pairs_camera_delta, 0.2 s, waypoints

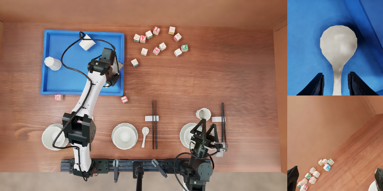R 284 127 739, 35 -94 8, 71 31 63, 91. L -176 -93 914, -3 5 100, 82 57 -1, 27. Camera 940, 3 -8 -100

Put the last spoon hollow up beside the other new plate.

R: position x=+0 y=+0 z=-1 rotation rx=+0.1 ry=+0.0 rz=+0.1 | L: position x=-3 y=+7 z=+14 rotation rx=-2.4 ry=-0.4 rz=+0.0 grip=+1
